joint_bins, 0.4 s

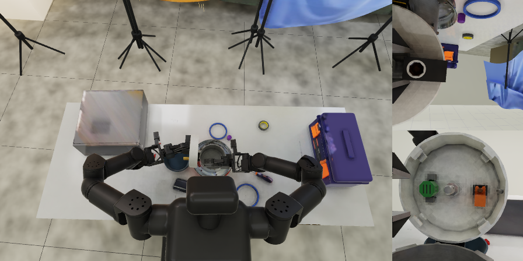R joints -56 -51 102 -97 -125 23 37, 297 -8 195, -1 100 -7, 4 -7 -100, 43. L joints -59 59 -104 -91 138 23 -42, 381 100 202, 30 -95 -4, 9 -2 100, 34. Camera -19 35 1404, 38 1 -92, 3 -100 0

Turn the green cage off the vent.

131 133 126 137 120 129 138 106 128 128 128 128 128 128 128 0
